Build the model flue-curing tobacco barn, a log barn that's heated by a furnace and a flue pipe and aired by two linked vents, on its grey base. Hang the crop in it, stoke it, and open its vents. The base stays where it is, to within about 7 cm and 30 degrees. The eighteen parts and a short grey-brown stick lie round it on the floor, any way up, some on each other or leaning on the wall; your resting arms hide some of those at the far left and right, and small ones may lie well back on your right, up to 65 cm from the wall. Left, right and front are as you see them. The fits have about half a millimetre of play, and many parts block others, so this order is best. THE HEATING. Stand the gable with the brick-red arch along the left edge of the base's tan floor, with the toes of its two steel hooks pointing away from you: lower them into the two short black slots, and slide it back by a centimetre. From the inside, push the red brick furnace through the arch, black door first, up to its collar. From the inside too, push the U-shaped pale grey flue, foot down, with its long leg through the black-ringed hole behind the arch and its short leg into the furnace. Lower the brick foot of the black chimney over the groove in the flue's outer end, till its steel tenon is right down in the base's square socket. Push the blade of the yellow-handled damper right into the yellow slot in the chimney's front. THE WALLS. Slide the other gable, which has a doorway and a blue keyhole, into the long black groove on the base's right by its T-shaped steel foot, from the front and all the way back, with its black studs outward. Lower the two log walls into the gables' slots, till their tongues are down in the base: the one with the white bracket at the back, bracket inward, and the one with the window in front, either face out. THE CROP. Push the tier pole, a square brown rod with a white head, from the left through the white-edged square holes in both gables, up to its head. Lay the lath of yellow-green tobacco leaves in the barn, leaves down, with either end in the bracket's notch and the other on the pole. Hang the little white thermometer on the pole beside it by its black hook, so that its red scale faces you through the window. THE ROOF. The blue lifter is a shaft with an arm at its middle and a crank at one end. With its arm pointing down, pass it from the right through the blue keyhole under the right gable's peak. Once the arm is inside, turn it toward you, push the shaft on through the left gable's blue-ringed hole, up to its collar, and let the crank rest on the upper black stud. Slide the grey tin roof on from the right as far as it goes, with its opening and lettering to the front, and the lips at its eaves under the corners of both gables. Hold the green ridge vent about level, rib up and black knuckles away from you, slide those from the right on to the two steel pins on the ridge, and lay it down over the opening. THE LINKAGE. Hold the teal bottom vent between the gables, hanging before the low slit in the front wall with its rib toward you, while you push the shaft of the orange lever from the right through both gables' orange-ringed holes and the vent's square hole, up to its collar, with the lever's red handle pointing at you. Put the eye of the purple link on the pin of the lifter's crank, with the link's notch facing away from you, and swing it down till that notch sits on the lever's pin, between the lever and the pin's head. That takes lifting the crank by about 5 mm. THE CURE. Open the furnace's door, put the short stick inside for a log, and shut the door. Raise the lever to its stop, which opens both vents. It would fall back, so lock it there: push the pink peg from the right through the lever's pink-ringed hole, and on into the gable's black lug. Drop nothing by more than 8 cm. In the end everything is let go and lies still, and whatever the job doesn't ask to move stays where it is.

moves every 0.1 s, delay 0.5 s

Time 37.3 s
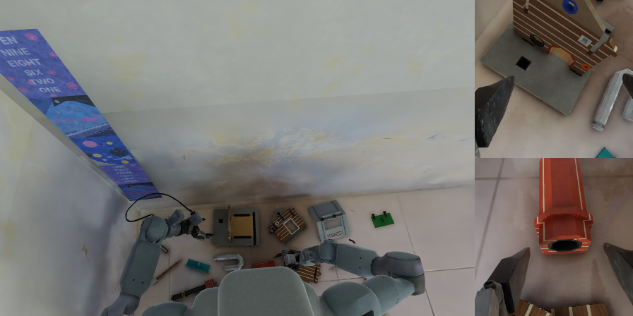C566 R539891286429569489485500599066e630760266 L466854324565574517551474418088e401779224

R495507499
R498505499500500500460
R501502499500500500460
R501501500500500500460
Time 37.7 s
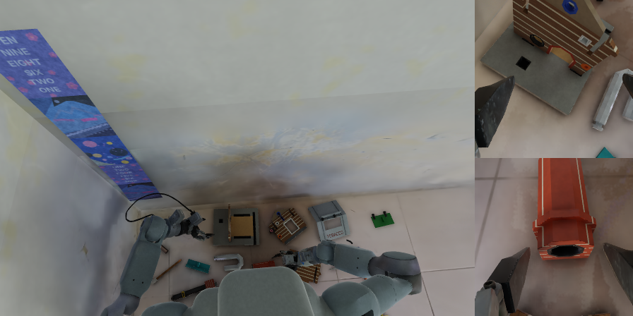C566 R537893286429569489485500599066e628762267 L466854324565574517551474418088e401779224

R501500500500500500460
R501500500500500500460
R501500500500500500460
hold
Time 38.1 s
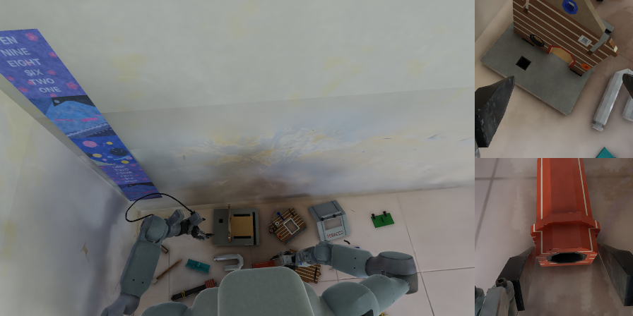C566 R536894285429569489485500599044e627763267 L466854324565574517551474418088e401779224

hold
hold
hold
R500486500 L506500492507503503500
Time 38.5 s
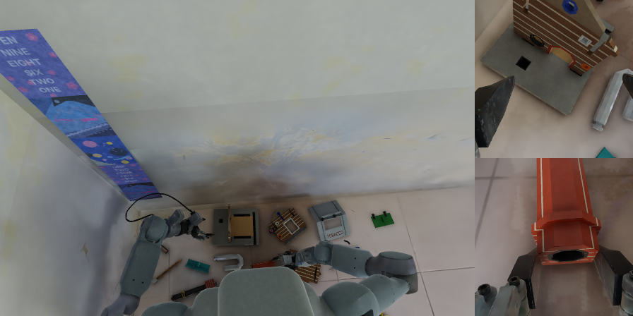C566 R536894285429569489485500599044e628762267 L466854324565574517551474418088e401779222

R500472500 L512500485514505505500
R490473515501502501490 L516499479514505505500
R479481529501503502490 L513499482512504504500
R478487534501503501490 L511498485511504503500
R481494535 L510500486510504504500
R481499534501502501490 L510501486510504504500
R481503537501504501490e484516508 L511500486510504503500
R488503528500503500490e488512504 L509501488507502502500
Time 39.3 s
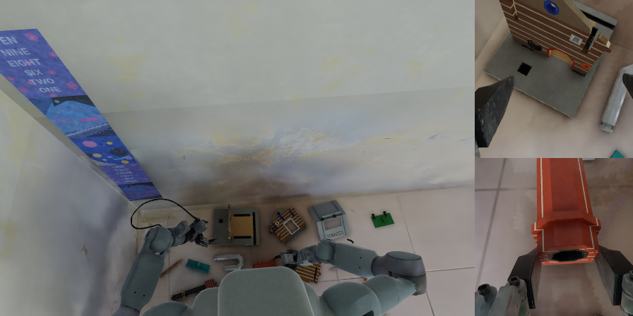C566 R535887289429570490487501599044e630759267 L470854319561575528547495412088e401777213

R487502527500503500490 L509502488507502502500
R485504531500503500490 L510503488509503503500
R481503538501503501490 L512504484509504503500
R487502529501503501490 L510502488506503502500
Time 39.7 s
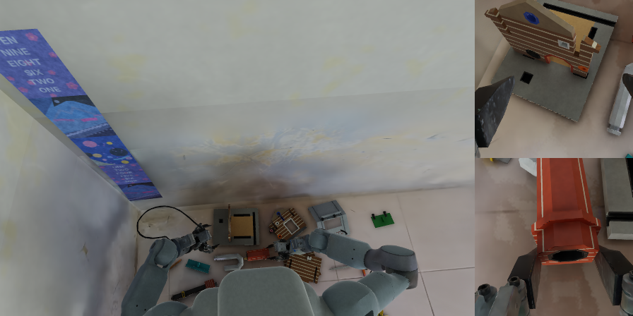C566 R528886302429570493490500599044e625762271 L473854314558573536542512410088e401774205

R489502528501503500490 L509503488506502502500
R486504531500503500490 L510504489509503503500
R481501536501503501490 L512506484508504502500
R487501529501503500490 L509504488506503502500
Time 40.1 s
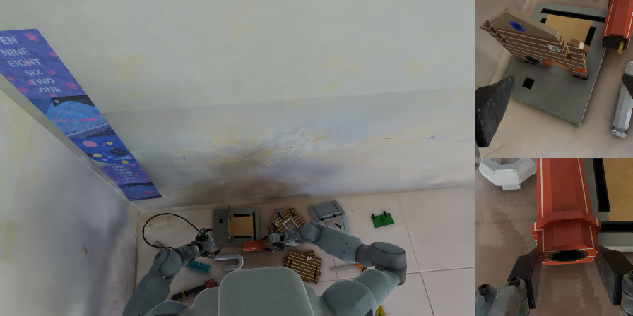C566 R522888313428569495493500600044e619767275 L476855310556570544537525411088e402771199

R495500515 L509507487508502503500
R498499506 L512507486511503503500
R499499503 L512510482509504503500
R499499503 L506507489504502502500
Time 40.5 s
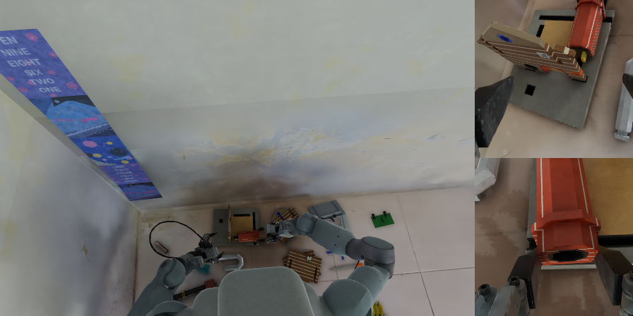C566 R516890323428569497496500600044e613770279 L480856307556567549532537413088e403769194

R499499503 L505505491503501501500
R499499503 L505504493505501502500
R499499503 L506506490504502501500
R499499502 L506505491504502501500
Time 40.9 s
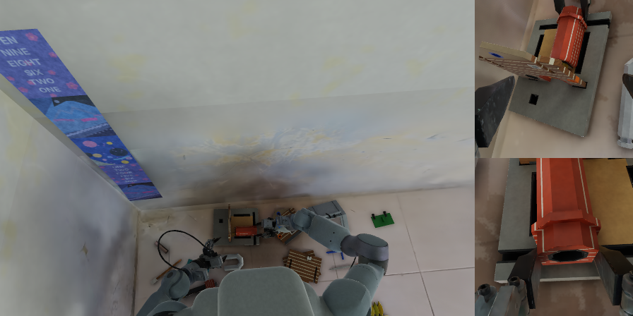C566 R515890327428570498498500600044e611771281 L483858302555562556526551418088e404768190

L504505493504501502500
L506505492504501501500
L505504493503501501500
L503504494
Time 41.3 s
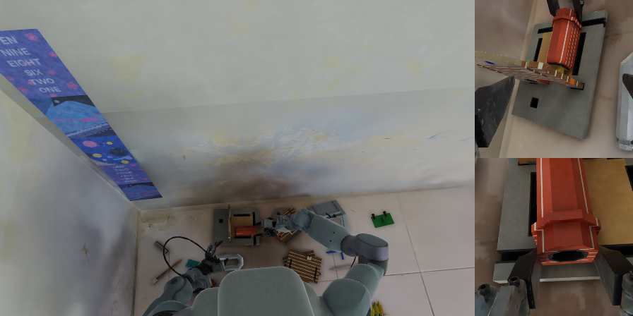C566 R515890327428570499498500600044e610771281 L485859300555559559524557421088e405767188

L502501497
hold
hold
hold
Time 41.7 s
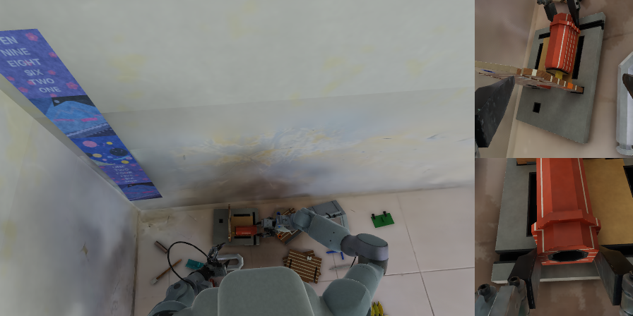C566 R515890327428570499498500600044e610771281 L486860298554557562521562425088e406767187

R499499501501501500490
R494499500
R491501498
R489502498
R489502498
R495502499
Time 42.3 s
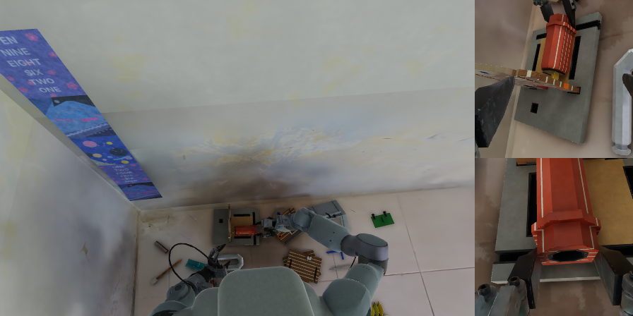C566 R515890328428570500499499600044e610772281 L487861297554557562521562425088e406767186

R497502499
R497502499
R495502499
R495502499
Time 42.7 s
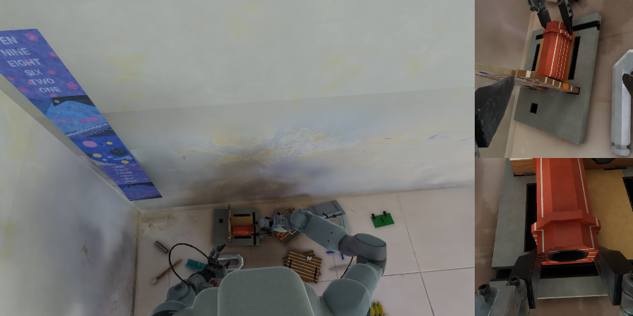C566 R511890328428569500499499600044e609772281 L487861297554557562521562425088e406767186

R494502499
R495502499
R497502499
hold
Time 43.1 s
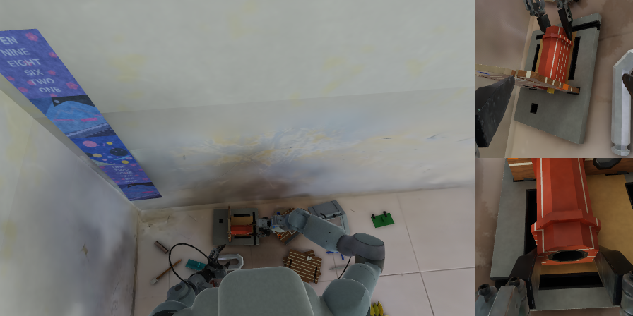C566 R509890328428569500499499600044e608773282 L487861297554557562521562425088e406767186

hold
hold
hold
hold
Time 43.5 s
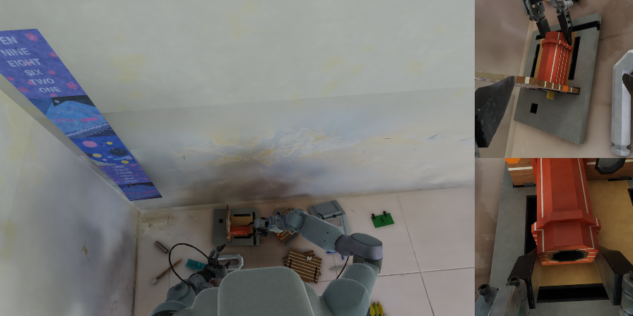C566 R507890327428569500499499600044e607774282 L487861297554557562521562425088e406767186

hold
hold
hold
hold
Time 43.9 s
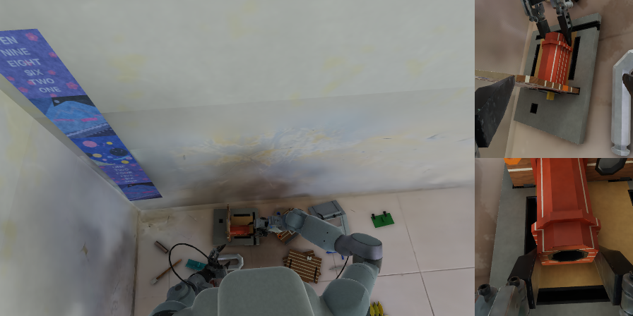C566 R507890327428569500499499600044e607774282 L487861297554557562521562425088e406767186

R494500499
R489500499
R487500499
R491500499
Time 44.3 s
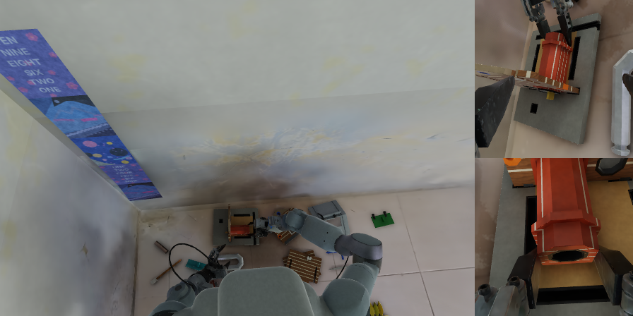C566 R507890327428569500499499600044e606774282 L487861297554557562521562425088e406767186

R493500499
R493500500
R491500500
R490500500
R493500500
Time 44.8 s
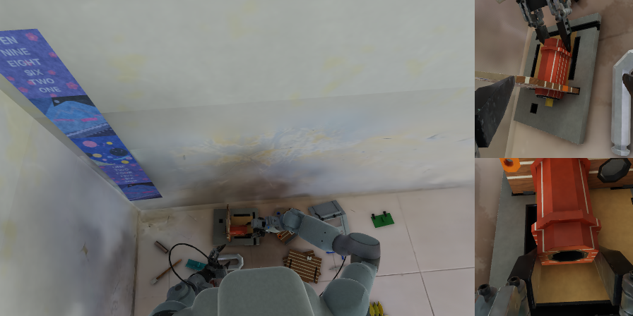C566 R503890327428570500499499600044e605775283 L487861297554557562521562425088e406767186

R495500500
R498500500
hold
hold
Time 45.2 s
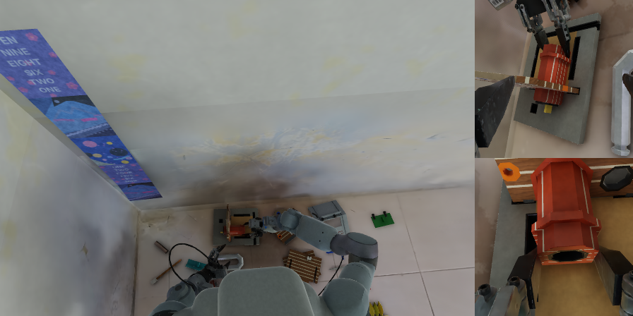C566 R500890327428570500499499600044e603775283 L487861297554557562521562425088e406767186

hold
R492500500
R485500500
R487500500
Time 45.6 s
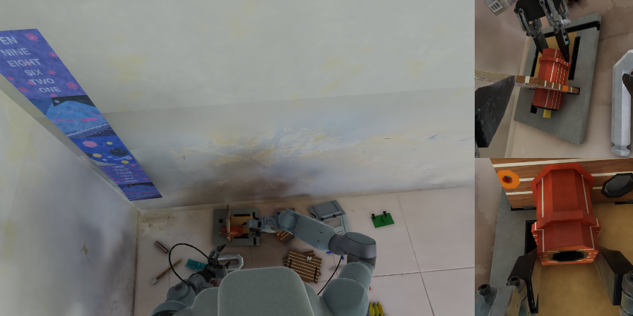C566 R499890327428570500499499600044e602776283 L487861297554557562521562425088e406767186

R490500500
R491500500501500501490
R489500500
R490500500
R490500500
R493500500
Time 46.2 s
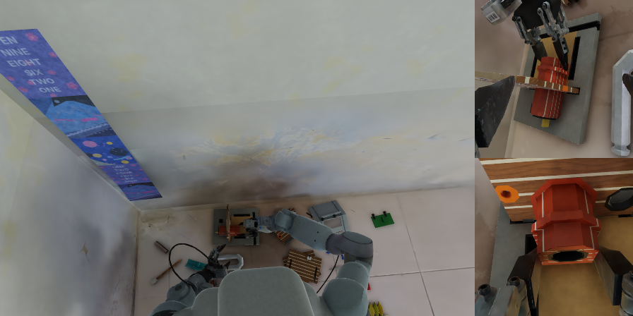C566 R494890327428570500499499600044e600777284 L487861297554557562521562425088e406767186

R492500500
R491500500
R492500500
R494500500
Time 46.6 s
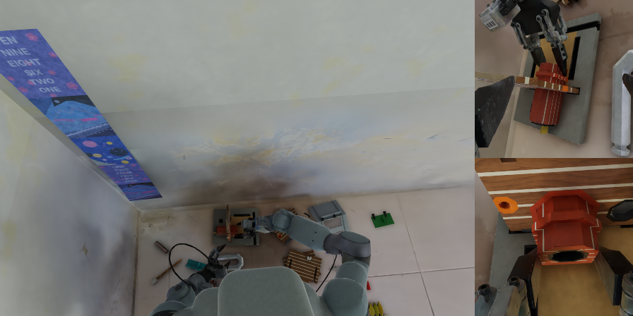C566 R491890327428569500499498600044e598777284 L487861297554557562521562425088e406767186

R496500500
R498500500
R498500500
R498500500
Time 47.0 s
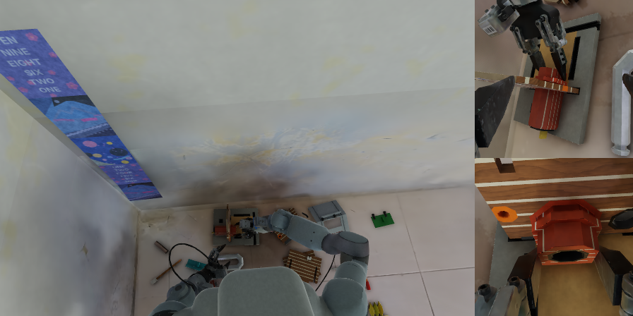C566 R489890327428569500499498600044e597778285 L487861297554557562521562425088e406767186

R498500500
R498500500
R498500500
R498500500
R498500500
R498500500
R498500500
R498500500
R498500500500501500515
R498500500500501500515
R498500500500500500513
R498499499
hold
